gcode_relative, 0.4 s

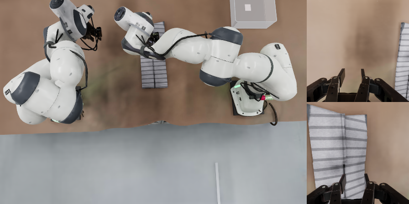R 287 -2 76, 1 -43 -90, 2 -90 43, 45. L 299 317 136, 1 -21 -98, 2 -98 21, 40. Camera -287 13 1303, 18 0 -98, -4 -100 -1

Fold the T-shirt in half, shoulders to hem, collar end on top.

T1 G91 G1 X0.8 Y-0.5 Z12.9 A2.9 B0.4 C0.8 S45.3
T2 G91 G1 X0.0 Y0.0 Z0.0 A0.0 B0.0 C0.0 S40.2
